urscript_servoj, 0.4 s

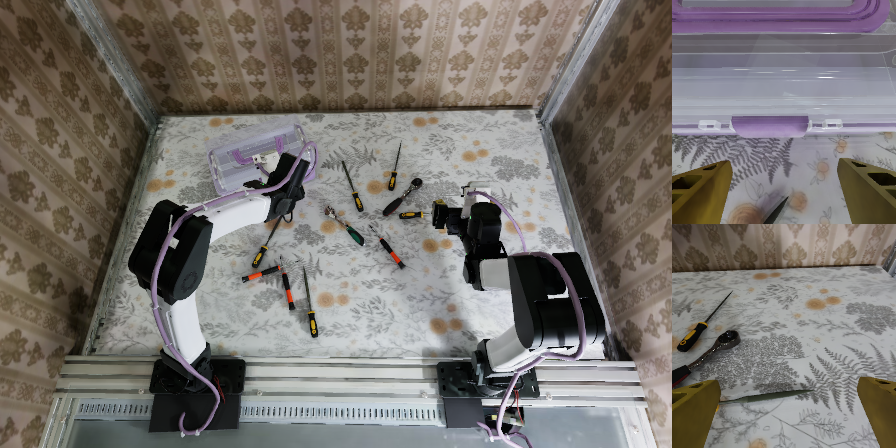R joints 2 88 22 42 3 2, 384 -286 87, 91 0 -42, 0 -100 -1, 93. L joints -32 110 69 -15 -33 -40, 441 166 77, 67 25 -70, 37 -93 2, 68. Camera -150 -38 954, 48 5 -87, 2 -100 -5
servoj([0.0380, 1.5418, 0.3838, 0.7351, 0.0585, 0.0407]) # right
rq_move(0) # right
servoj([-0.5566, 1.9172, 1.2047, -0.2665, -0.5761, -0.7021]) # left
rq_move(68) # left

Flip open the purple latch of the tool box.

servoj([-0.4961, 2.0039, 1.3003, -0.3466, -0.4954, -0.6689]) # left
rq_move(67) # left
